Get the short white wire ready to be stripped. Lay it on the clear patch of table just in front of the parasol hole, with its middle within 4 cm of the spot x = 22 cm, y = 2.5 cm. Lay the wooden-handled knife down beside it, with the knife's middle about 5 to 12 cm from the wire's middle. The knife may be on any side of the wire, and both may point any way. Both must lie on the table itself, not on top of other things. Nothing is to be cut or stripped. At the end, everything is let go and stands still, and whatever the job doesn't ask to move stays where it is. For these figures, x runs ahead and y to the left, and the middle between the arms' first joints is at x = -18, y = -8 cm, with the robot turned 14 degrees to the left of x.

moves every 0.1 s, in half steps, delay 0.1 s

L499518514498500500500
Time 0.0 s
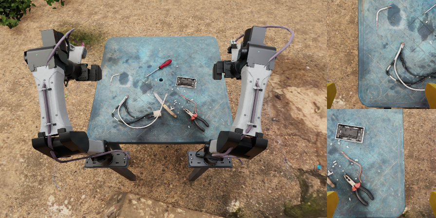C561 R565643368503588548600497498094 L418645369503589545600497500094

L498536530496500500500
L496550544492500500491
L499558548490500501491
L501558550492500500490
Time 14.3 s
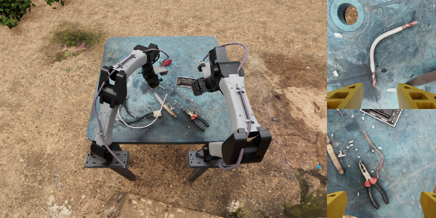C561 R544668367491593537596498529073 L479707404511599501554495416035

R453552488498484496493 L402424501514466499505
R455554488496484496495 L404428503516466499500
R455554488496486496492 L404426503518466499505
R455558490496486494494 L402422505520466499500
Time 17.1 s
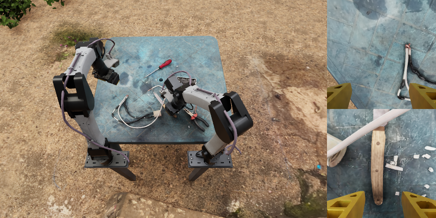C561 R510708364483597520574498567036 L426690396509599507591495459060

R500508494 L472456499514490507500
R500506494 L478460497512492507500
R500504496 L486472499508496506500
L494488500
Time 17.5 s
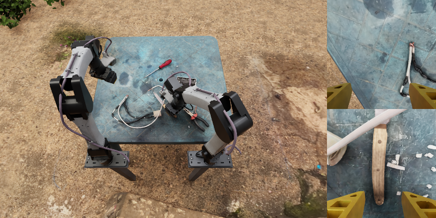C561 R510709363484597520573499568036 L423685395506599512593499462060

hold
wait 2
R498516500
R498530500
R500532496
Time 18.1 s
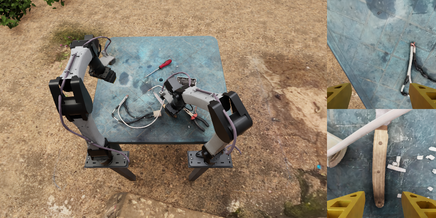C561 R509710364483596520573498568036 L423684395506599513593500463060

R502528494
R498522498
R500520498
R500518498498500498500
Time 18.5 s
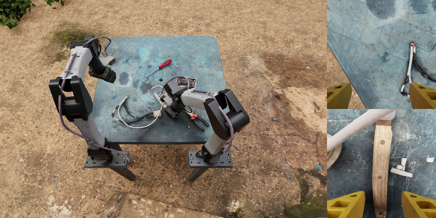C561 R509715363483597520573498569036 L423684395506599513593500463060

R502512498
R500512500
R500514500
R500516498
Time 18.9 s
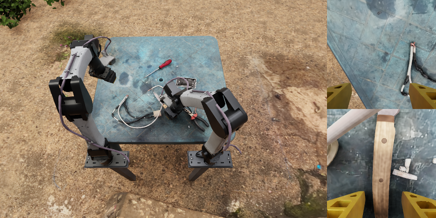C561 R509718363484597519572498569036 L423684395506599513593500463060

R502510498
R502504500
hold
R502504500
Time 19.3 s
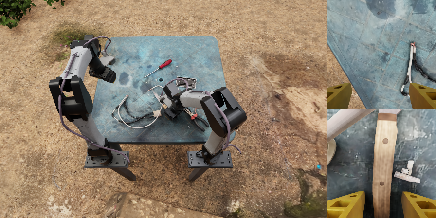C561 R509719363483597519572498569036 L423684395506599513593500463060

R502504500
hold
R502504498
R502504498
hold
R502504498498500500463
R502504498498500500463
R504504498500500498485
R504502498498502498485
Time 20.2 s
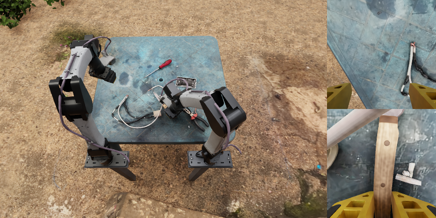C561 R508719363483597519572499569015 L423684395506599513593500463060

R504502498498502498485
R506486498
R506468498
R510458505500518500490
R511450515504534502490
R514450531510548503490
R514448543514554505490
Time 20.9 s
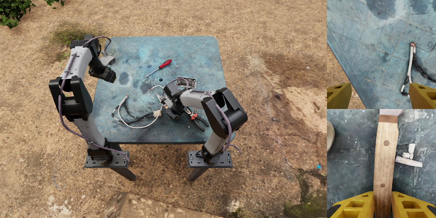C561 R511718360488598514577500564015 L423684395506599513593500463060

R515442549516558507490
R515434553516560507490
R509420554519550509490
R501408554521538511490
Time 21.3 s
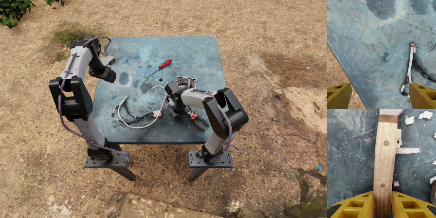C561 R516716360496599515591498542015 L423684395506599513593500463060

R495398548523524511490
R490392545523516511490
R476390545521510511490
R464390546521506511490
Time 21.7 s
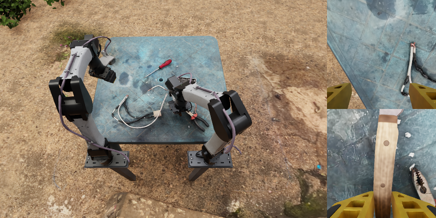C561 R517708362498599516595497532015 L423684395506599513593500463060

R441406551521504511490
R425424550519504511490
R412446549515504509490
R414462545510506507490
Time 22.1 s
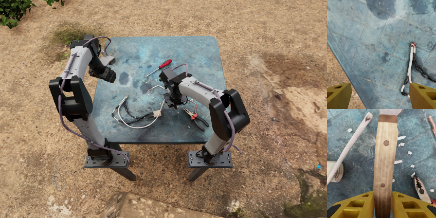C561 R509699367496598520595497531015 L423684395506599513593500463060

R414464547512506507490
R414462547512506507490
R412460547512506507490
R412460547512506507490
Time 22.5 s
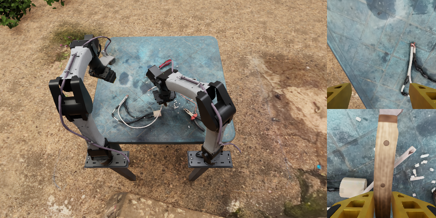C561 R498699371497598519595497531015 L423684395506599513593500463060

R412462545512506507490
R412462545512506507490
R410464545512506507490
R410466545513506509490
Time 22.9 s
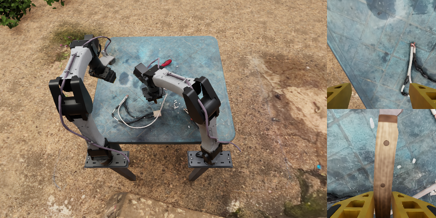C561 R483699376498598520595496531015 L423684395506599513593500463060

R420484540513504509490
R430502536511504509490
R451522529510504507490
R463530526511504509490
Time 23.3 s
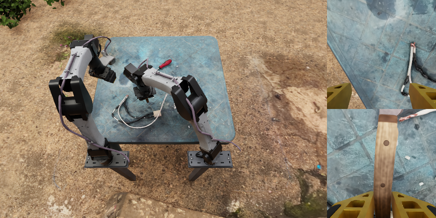C561 R473704380498598520595496530015 L423684395506599513593500463060

R479530519510504507490
R492534508506502504490
R496524504
R496516506
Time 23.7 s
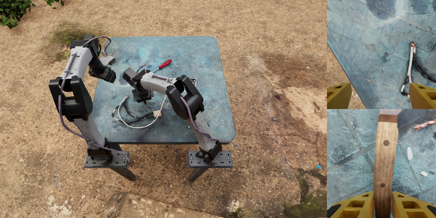C561 R470711382495597523596498530015 L423684395506599513593500463060

R492510508506502504490
R492508508506502504490
R494508508
R494504508506502502490
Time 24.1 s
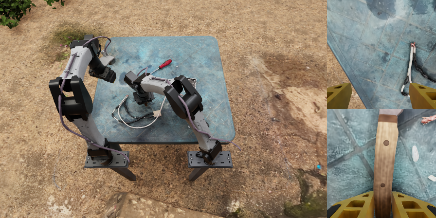C561 R470716382495597522596498529015 L423684395506599513593500463060

R493502510506502504490
R493498510506502504490
R492500508
R494504506
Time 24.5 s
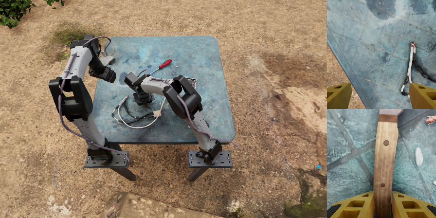C561 R470719382495597523596498529015 L423684395506599513593500463060

R496506504
R496506504
R498506502
R498504502
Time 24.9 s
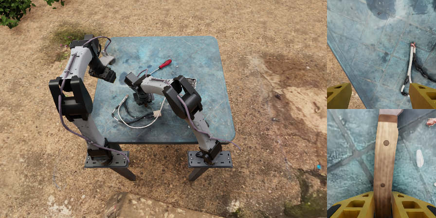C561 R470719382494597524596498529015 L423684395506599513593500463060

R498506502
R498506502
R498504502
R498504502
R498506502
R498502502502502500523
R498502502502502500523
R496500502502502500517
R496502500
R496478500
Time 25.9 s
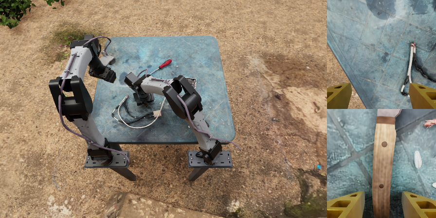C561 R470719383495597525596498529037 L423684395506599513593500463060

R496454500
R494426500502500502506
R484400507506500508506
R479378513511500513511
R481362511515500517509
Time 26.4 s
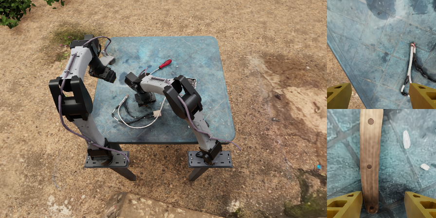C561 R474717379502598518595492529044 L423684395506599513593500463060

R488354503517500519513
R492352498517500521509
R486378503517500519500
R480408509515500519500
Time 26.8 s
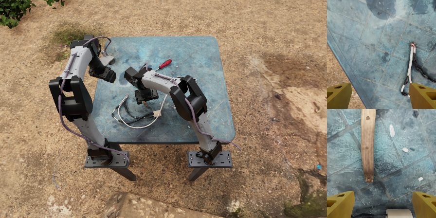C561 R476704377502598518595493529059 L423684395506599513593500463060

R479430513513500515500
R481438511513502515500
R479438513513502515500
R479438513513500515500
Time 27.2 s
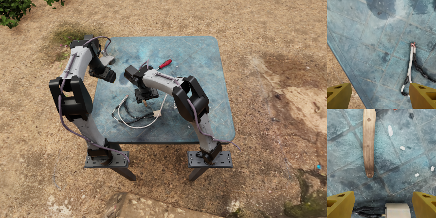C561 R476702377501598519595493529059 L423684395506599513593500463060

R481442513513500513500
R486458509509500510500
R494480504504500506500
hold
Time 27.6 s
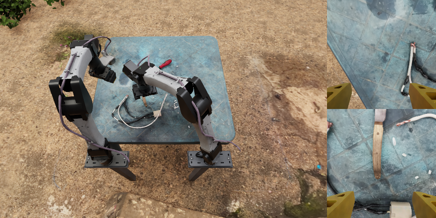C561 R473694378494597525596498529059 L423684395506599513593500463060

R502506498
R502506498
R502506498
R502506498
R504506498
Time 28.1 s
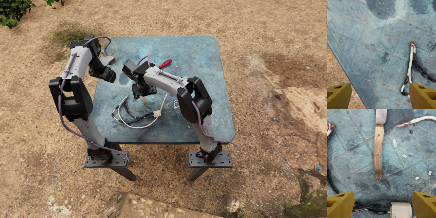C561 R473694379494597525596498529059 L423684395506599513593500463060

R504506496
R504506496
R504506496
R502504498
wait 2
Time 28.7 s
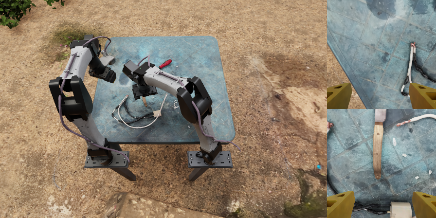C561 R473694378494597525596498529059 L423684395506599513593500463060

hold
R524500499496514500492
R548500497492526500492
R568498496490538503487
R584498500488546503491
R588498499486550503486
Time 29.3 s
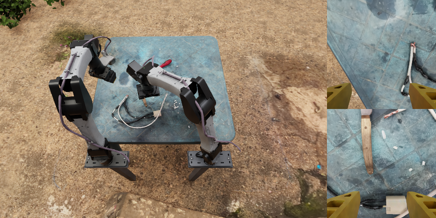C561 R480694377496597522598499518045 L423684395506599513593500463060

R586500497486550503490
R584502498486550505486
R584502496486548505490
R584502494484548503486
